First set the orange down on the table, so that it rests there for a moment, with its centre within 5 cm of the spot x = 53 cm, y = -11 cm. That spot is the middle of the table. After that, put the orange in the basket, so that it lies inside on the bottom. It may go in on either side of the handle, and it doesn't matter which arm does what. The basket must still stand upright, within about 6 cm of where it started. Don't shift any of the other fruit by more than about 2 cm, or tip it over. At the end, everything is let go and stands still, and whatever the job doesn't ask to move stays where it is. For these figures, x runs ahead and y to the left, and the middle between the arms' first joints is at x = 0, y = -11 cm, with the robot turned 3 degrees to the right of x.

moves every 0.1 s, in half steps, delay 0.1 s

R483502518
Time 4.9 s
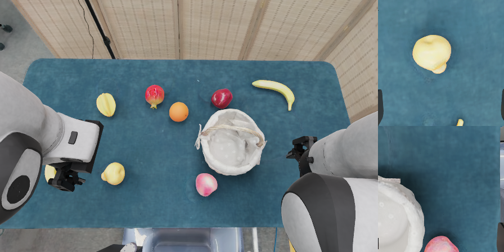C569 R562629269501600501493501400085e554545152 L440630278500600498490498401085e428545161

R467504536
R440508563500496500500
R427510579498492501500
R417510589498490501500
R414512591497490500500
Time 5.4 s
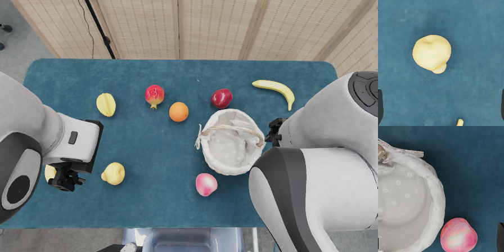C569 R547631284501600501500501400085e554541167 L440630278500600498490498401085e428545161

R415516590500490500500
R415520590498488501500
R420528589498488501500
R418532591498490501500
R421542588500490500500
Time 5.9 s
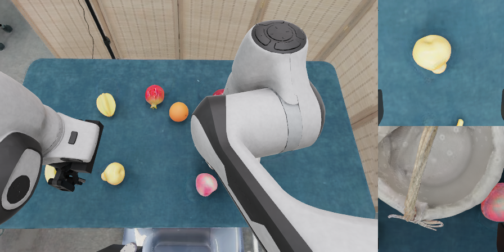C569 R524638307500600501511501401085e552539195 L440630278500600498490498401085e428545161

R425546583499488498500
R433552577499488498500
R436554572500490500500
R445564563500490500500
R447572559500490500500
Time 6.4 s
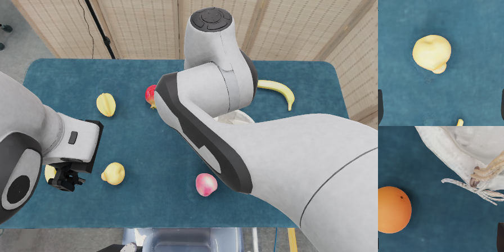C569 R506652326500600500522500402085e547547221 L440630278500600498490498401085e428545161

R451584555500492500500
R455588553500492500500
R459588549499494498500
R459588549
R469568539
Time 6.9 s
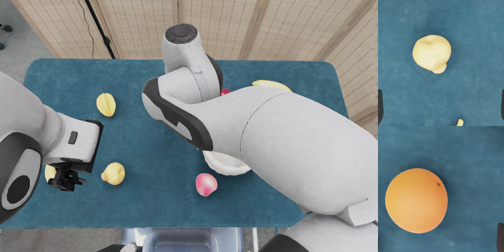C569 R494675338500600500528500404085e542559240 L440630278500600498490498401085e428545161

R479550529
R494518515
R499504506
hold
hold
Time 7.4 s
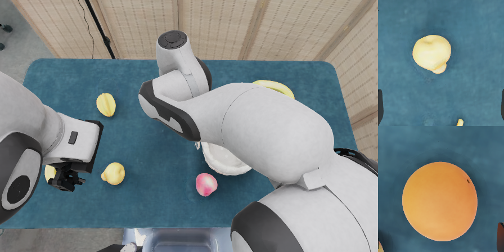C569 R491681342500600500528500404085e539567247 L440630278500600498490498401085e428545161

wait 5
R506520501
R510540500
R507558502
R502556503
R501544504
R501524504
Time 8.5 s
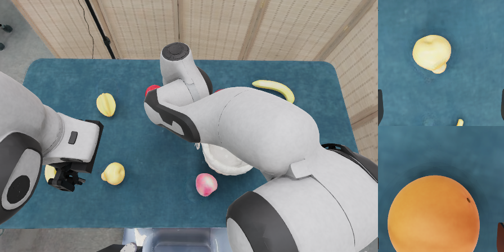C569 R493693341500600499528499404085e538571249 L440630278500600498490498401085e428545161

R498520504
R497520502
R498526504
R498522504
R499516506
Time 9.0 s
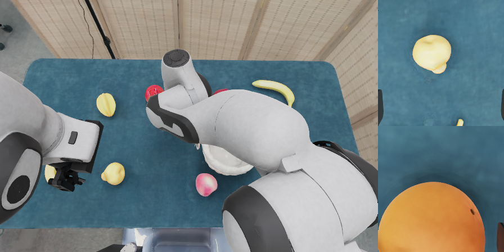C569 R493698341500600499528499404085e537573251 L440630278500600498490498401085e428545161

R498514504
R498516504
R498518504
R498510504
R498504504
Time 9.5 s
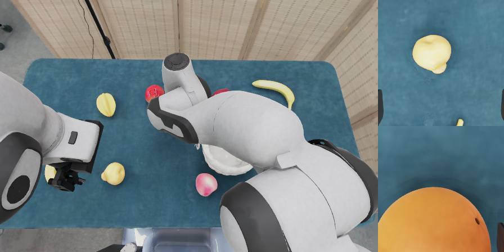C569 R493701341500600499528499404085e537575252 L440630278500600498490498401085e428545161

hold
hold
hold
hold
hold
hold
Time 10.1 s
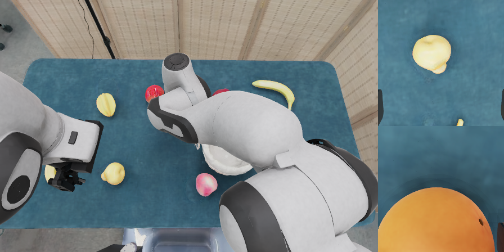C569 R493701342500600500528500404085e537575252 L440630278500600498490498401085e428545161

hold
R500500500500498500460
R500500500500498500460
R500500500500500500460
R500500500500500500460
R499502498500500500460
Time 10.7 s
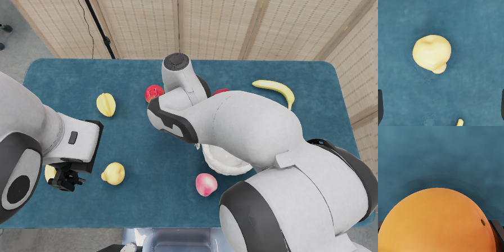C569 R493701342500600500528500404068e537575252 L440630278500600498490498401085e428545161

R499502498500500500460
R499500498500500500460
hold
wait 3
R500476497
R502454496
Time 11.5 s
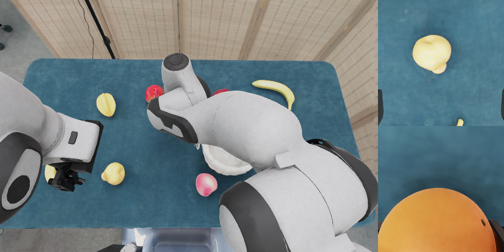C569 R493701342500600500528500404068e537574251 L440630278500600498490498401085e428545161

R503436488
R503438480
R504460466
R507474460
R506490452
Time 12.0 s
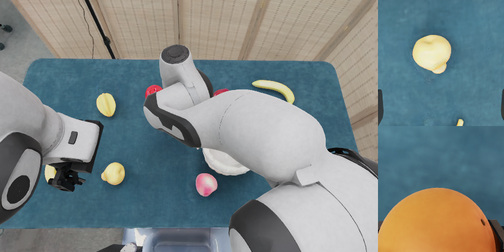C569 R493689336501600500528499404068e539566245 L440630278500600498490498401085e428545161

R505500454501498502490
R506518458
R506530465
R504540479
R503546490
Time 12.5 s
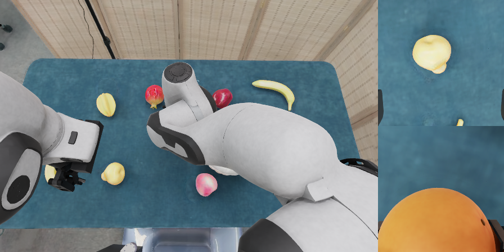C569 R494694325500600500529500404068e539562242 L440630278500600498490498401085e428545161

R500538500
R501526502
R500512503
R501512504
R501510504
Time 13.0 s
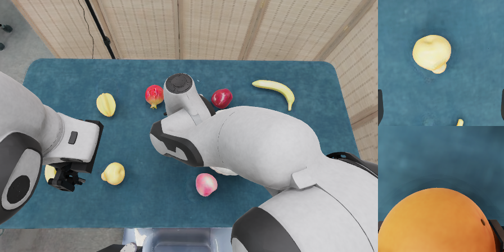C569 R494701325500600500529500404068e538565245 L440630278500600498490498401085e428545161

R501504504
R501502504
R501502504
hold
hold
hold
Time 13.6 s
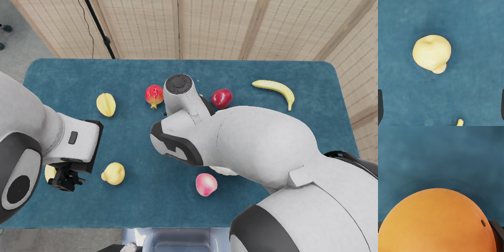C569 R494702325500600500529500404068e538566245 L440630278500600498490498401085e428545161

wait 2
R500500500500500500517
R500500500500500500517
R500500500500500500517
R500498500500500500512
R497494500
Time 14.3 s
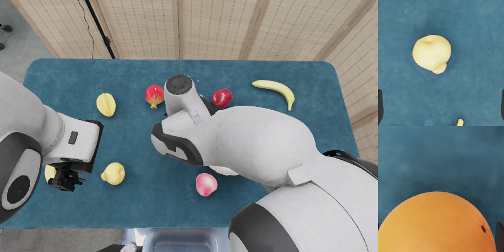C569 R495703326500600500529500404085e538566246 L440630278500600498490498401085e428545161

R499496498
R500498497
hold
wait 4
R499482498
R499462498
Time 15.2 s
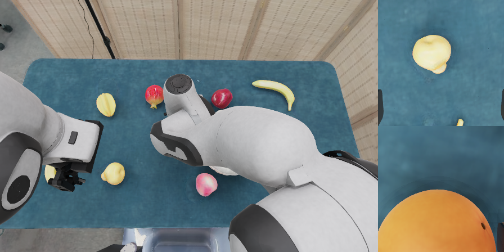C569 R494701325500600500529500404085e538565244 L440630278500600498490498401085e428545161

R502440499
R502432499
R502446499
R499458498
R499484498
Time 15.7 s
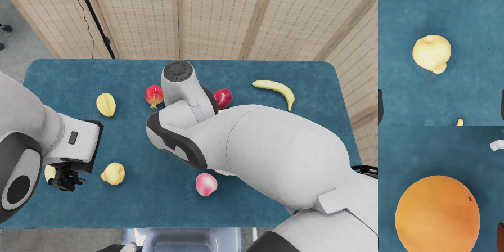C569 R495686325500600500529500404085e540559239 L440630278500600498490498401085e428545161

hold
R500504500
hold
hold
hold
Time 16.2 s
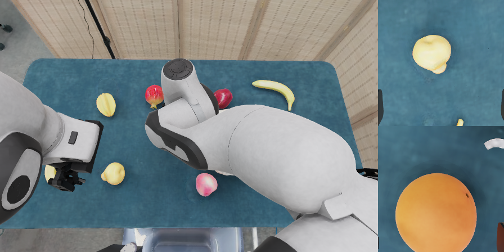C569 R494686325500600500529500404085e540559239 L440630278500600498490498401085e428545161

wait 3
R497526500
R496546501498502501500
R495546504
R499532506
R501520502
R502526499
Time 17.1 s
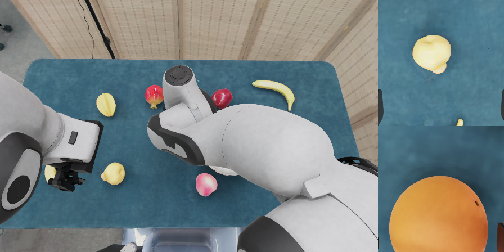C569 R494695325499600499529499404085e539563243 L440630278500600498490498401085e428545161

R500526500
R501516502
R501510502
R501512502
R501516502
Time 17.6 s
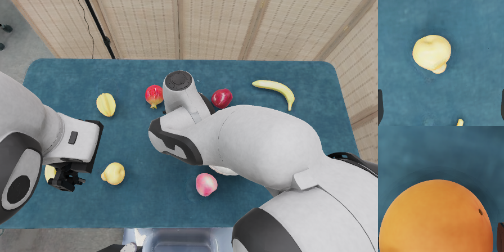C569 R494700325499600499529499404085e539565245 L440630278500600498490498401085e428545161

R501516502
R501508502
hold
hold
hold
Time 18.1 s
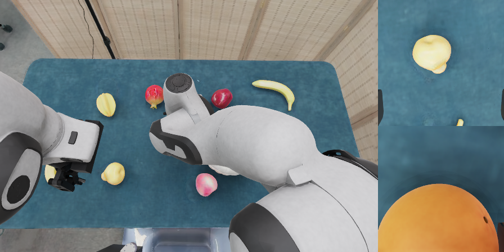C569 R494702325499600499528500404085e538566246 L440630278500600498490498401085e428545161

hold
hold
hold
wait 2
R500500500500500500460
R500500500500500500460
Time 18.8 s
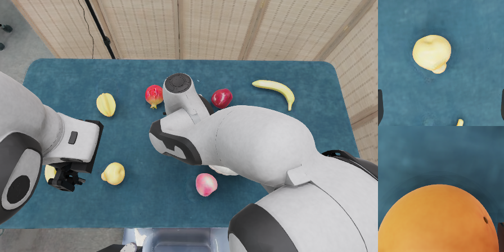C569 R494702325500600499528500404082e538566246 L440630278500600498490498401085e428545161

R500500500500500500460
R500500500500500500460
R500502500500500500460
R500500500500500500460
R500500500500500500460
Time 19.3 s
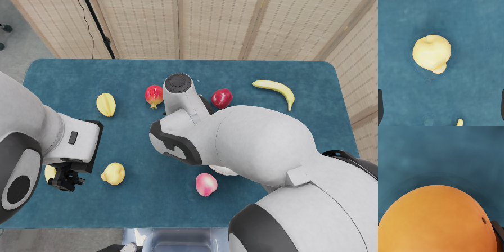C569 R494702325500600499528499404068e538565245 L440630278500600498490498401085e428545161

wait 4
R503478500
R504454502
R511418501498486501490
R512402499498470504490
R520402500493458513490
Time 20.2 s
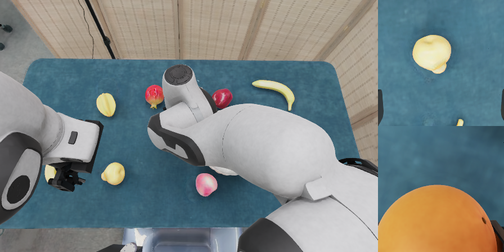C569 R495687326499600500539500408068e541560241 L440630278500600498490498401085e428545161

R523412500487450520490
R529426505486452521490
R532434508486456518490
R533448507484458515490
R541456511484460515490
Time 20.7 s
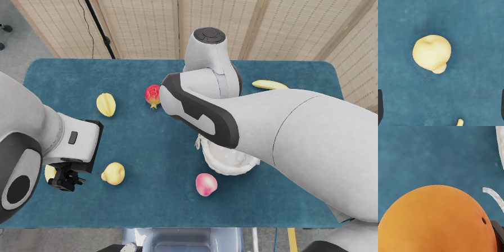C569 R504668327488598485574499433068e551556237 L440630278500600498490498401085e428545161

R551474517484462512490
R556488517484462512490
R564498511480458510490
R573498507480454510490
R578500496483458508490
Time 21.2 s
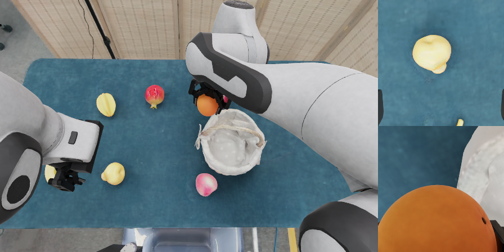C569 R521665330488593465594499466068e557560242 L440630278500600498490498401085e428545161

R575502486488464504490
R573504467496478501490
R573506457500492500490
R562506453
R542506460
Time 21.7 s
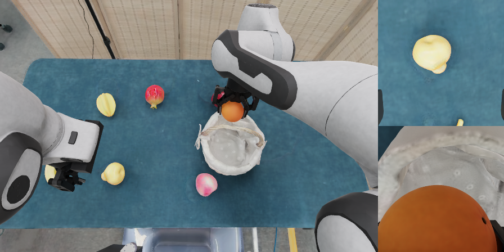C569 R541666322494591458598499483068e562560242 L440630278500600498490498401085e428545161

R512504483
R499502496
R497498502
hold
hold
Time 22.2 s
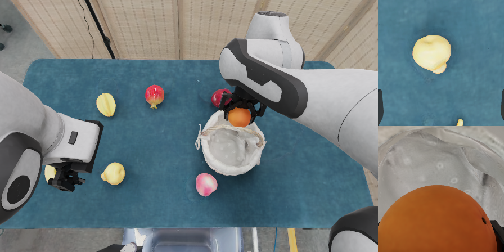C569 R543667320494591459599499483068e563557239 L440630278500600498490498401085e428545161

hold
R498522491500500503490
R498544484
R498566474500500503490
R498568474
R499558476
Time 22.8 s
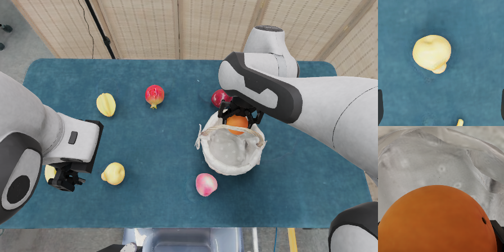C569 R542678315492590458599501483068e564558240 L440630278500600498490498401085e428545161

R496558475
R493558475
R495554476
R498538484
R499528488
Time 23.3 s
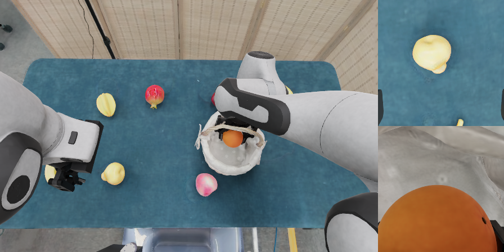C569 R541691309492590458599501483068e564560242 L440630278500600498490498401085e428545161

R498524491
R497526490
R500520493
R498516494
R499514496
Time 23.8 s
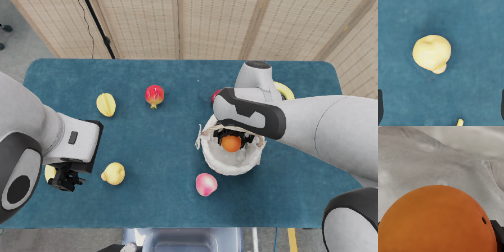C569 R541696306492590458599501483068e565561243 L440630278500600498490498401085e428545161

R498516494
R501516494
R499512496
R499506498
hold
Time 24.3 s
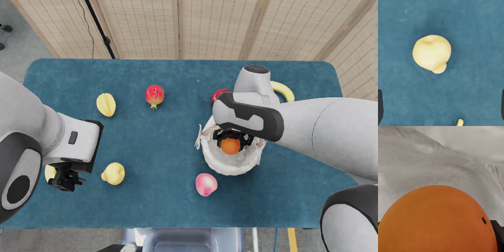C569 R540699305492590458599501483068e565562244 L440630278500600498490498401085e428545161

hold
hold
R500502500500500500514
R500502500500500500509
R500502500500500500509
hold
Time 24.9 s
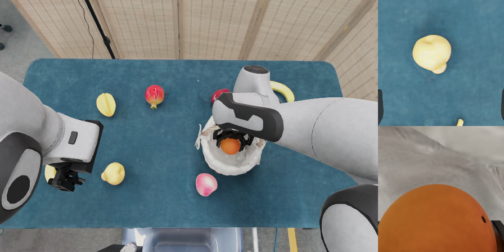C569 R540699305492591458599501483076e565562244 L440630278500600498490498401085e428545161

hold
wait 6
R502482509
R503464518
R505434526
R506418531
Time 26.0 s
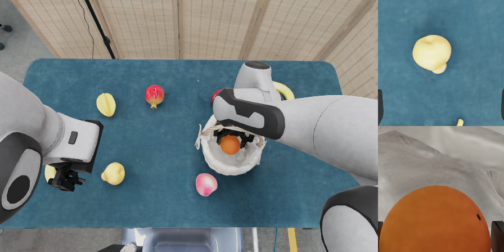C569 R541693309492591459599500483076e564561243 L440630278500600498490498401085e428545161

R507412535
R507414535497500500500
R504416535
R504416535
R505426529
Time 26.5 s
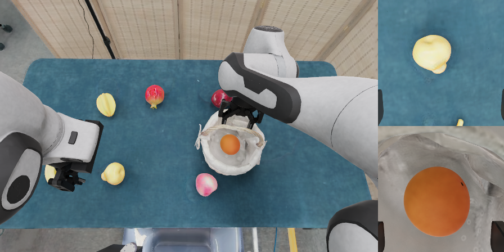C569 R543671319493591458599500483076e563558240 L440630278500600498490498401085e428545161

R505440524
R501470512
R498492501
R498504497
hold
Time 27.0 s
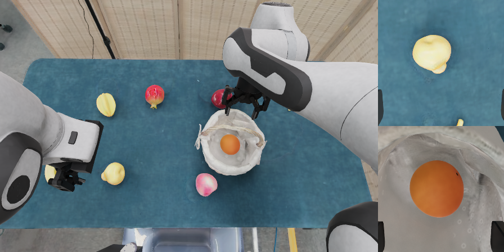C569 R544664322493590458599500483076e563558240 L440630278500600498490498401085e428545161

hold
hold
hold
hold
hold
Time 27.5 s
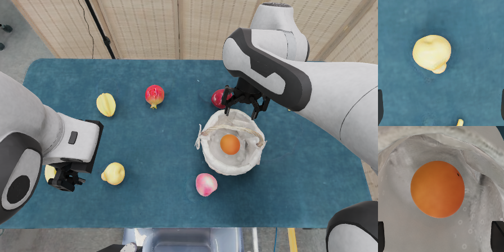C569 R544663322493590458599500483076e563558240 L440630278500600498490498401085e428545161

hold
hold
hold
hold
hold
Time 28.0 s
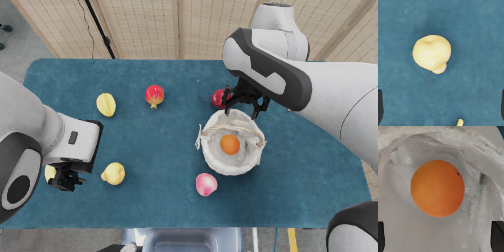C569 R544663322493590458599500483076e563558240 L440630278500600498490498401085e428545161

hold
hold
hold
hold
hold
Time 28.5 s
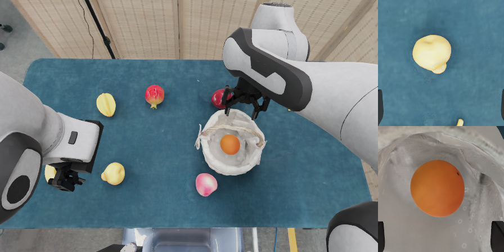C569 R544663322493590458599500483076e563558240 L440630278500600498490498401085e428545161

done
